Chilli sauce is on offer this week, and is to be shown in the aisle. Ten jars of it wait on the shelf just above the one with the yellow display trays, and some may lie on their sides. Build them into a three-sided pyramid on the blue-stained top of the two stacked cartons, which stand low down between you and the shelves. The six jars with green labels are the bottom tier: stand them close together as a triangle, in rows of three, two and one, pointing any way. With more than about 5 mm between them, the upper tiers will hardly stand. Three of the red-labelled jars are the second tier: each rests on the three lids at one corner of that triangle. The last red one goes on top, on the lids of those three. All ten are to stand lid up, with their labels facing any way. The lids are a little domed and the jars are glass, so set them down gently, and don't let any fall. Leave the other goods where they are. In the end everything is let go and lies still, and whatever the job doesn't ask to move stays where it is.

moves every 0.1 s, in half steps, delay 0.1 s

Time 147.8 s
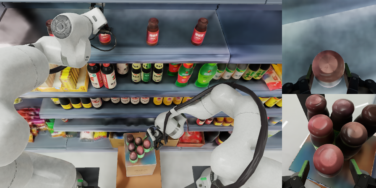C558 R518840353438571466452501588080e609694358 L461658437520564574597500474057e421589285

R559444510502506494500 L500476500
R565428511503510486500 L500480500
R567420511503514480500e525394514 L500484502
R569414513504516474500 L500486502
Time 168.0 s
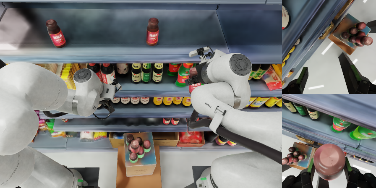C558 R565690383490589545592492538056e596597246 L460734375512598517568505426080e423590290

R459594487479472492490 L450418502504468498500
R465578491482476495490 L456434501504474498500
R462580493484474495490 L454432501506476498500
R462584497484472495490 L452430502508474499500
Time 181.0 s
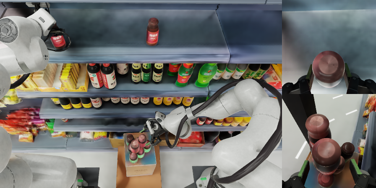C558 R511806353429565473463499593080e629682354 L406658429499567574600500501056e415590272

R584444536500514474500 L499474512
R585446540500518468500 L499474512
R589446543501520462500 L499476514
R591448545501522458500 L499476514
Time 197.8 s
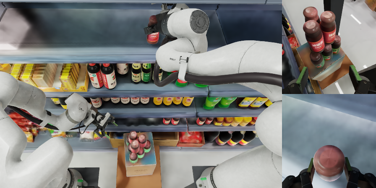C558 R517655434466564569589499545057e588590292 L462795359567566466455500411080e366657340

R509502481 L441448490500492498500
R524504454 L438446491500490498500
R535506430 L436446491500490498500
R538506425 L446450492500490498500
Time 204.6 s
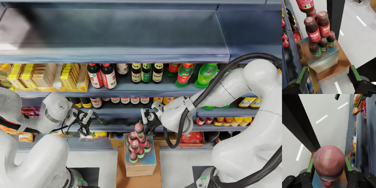C558 R501772352429568482478503598057e622652356 L444783358570566472463500407080e357644325

R482506475501494514490
R482506473501492512490
R484504475501494510490
R488500479501496508490
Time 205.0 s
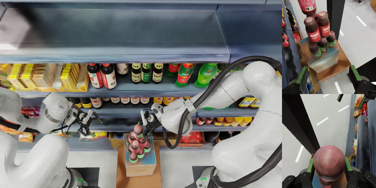C558 R500773351428566481476502597057e623656356 L444783358570566472463500407080e357644325

R489498481499496508490
R491496483502498506490
R493496483502498506490
R493496481502498506490
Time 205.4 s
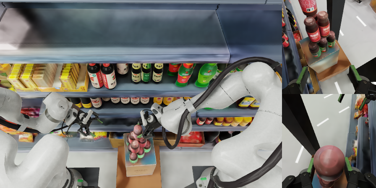C558 R499773351427565480475501597057e623658356 L444783358570566472463500407080e357644325

R495496484
R497498488
R501496492
R502496496
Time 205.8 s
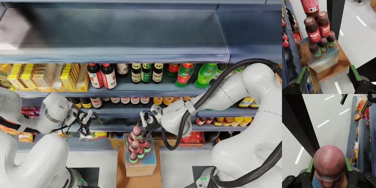C558 R498773349426564479474501597057e624660356 L444783358570566472463500407080e357644325

R502496498
hold
hold
hold
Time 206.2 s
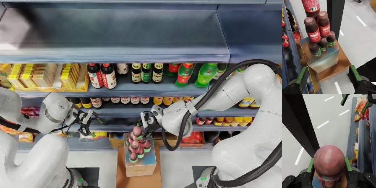C558 R498773349425563480475501597057e625660356 L444783358570566472463500407080e357644325

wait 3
R496504502
R494508502498498498490
R494510502
R494510502
R494512502
R494514502
R494516502
R494518502
R494520502
R492522501
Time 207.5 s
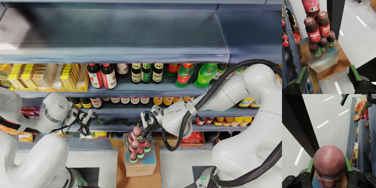C558 R499773348425564480475501597057e625660356 L444783358570566472463500407080e357644325

R492520503
R492518503
R490516503
R490514503
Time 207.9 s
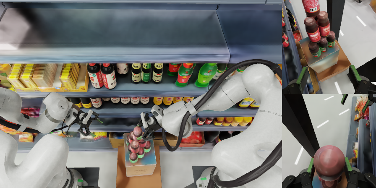C558 R499774349426564480475501597057e624661356 L444783358570566472463500407080e357644325

R490514503
R492512501
R494510502
R496506500
hold
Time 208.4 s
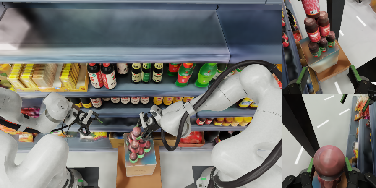C558 R497776349426564480475501597057e623662357 L444783358570566472463500407080e357644325

hold
hold
R502502498500500498524
R502502498500500498524
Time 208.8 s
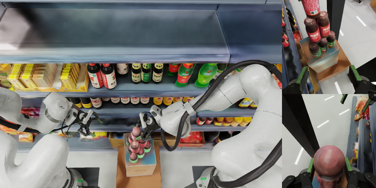C558 R497776349426564480475501597057e623662357 L444783358570566472463500407080e357644325

R502502498500500498524
R502500498500500500515
R502500500500500500506
hold
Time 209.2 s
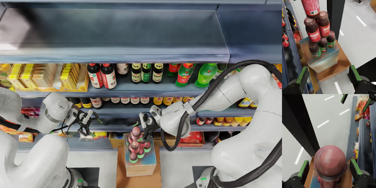C558 R497776349426564480474501597081e623662357 L444783358570566472463500407080e357644325

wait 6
R512496503
R520492503
R540478507
R558462508502502500500
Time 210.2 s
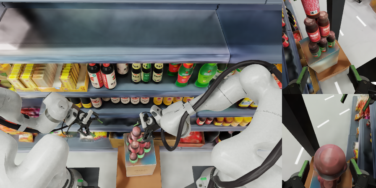C558 R498776349426564480475501597080e625661356 L444783358570566472463500407080e357644325

R582444506502506500500
R600430500502508500500
R593432493502506498500
R579442488502504498500
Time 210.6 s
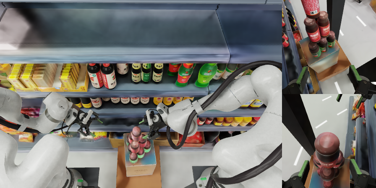C558 R509770352425563483479501598080e634657351 L444783358570566472463500407080e357644325

R557456484
R539466485502500498500
R529472486
R523476490
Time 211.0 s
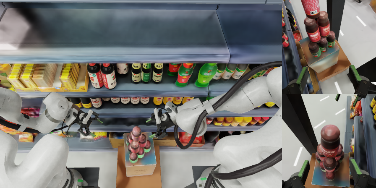C558 R515767351424564485481501598080e641652345 L444783358570566472463500407080e357644325

R523476492502500498500
R525476494
R527476492502502498500
R523476492
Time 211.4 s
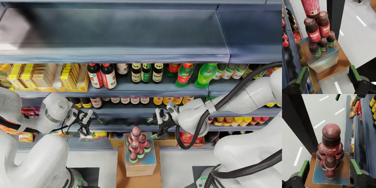C558 R517765351425564486482501598080e643651344 L444783358570566472463500407080e357644325

R519480493
R513482493
R510484495
R508484495
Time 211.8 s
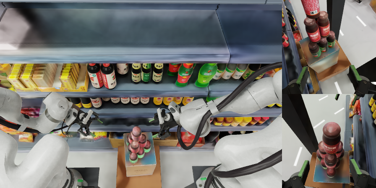C558 R519765351425564486483501598080e644649342 L444783358570566472463500407080e357644325

R508484495
R508486495
R508490497
R504494498
R502498500
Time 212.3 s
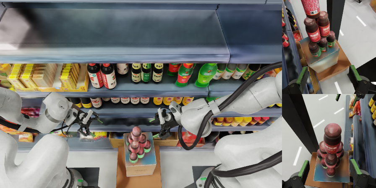C558 R520763350425565486482500598080e644647341 L444783358570566472463500407080e357644325

hold
hold
R496502502
R496502502
R496502502
R496502502
R496502502
R496502502
R496502502
R496502502
R496502502
R496502502
R496502502
R496502502
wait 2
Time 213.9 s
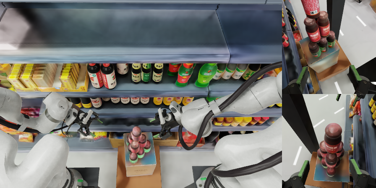C558 R520763350425565486482500598080e645647341 L444783358570566472463500407080e357644325

hold
hold
hold
hold
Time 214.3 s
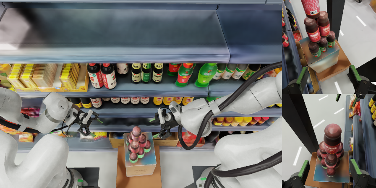C558 R519763350425564486482500598080e645647341 L444783358570566472463500407080e357644325

done
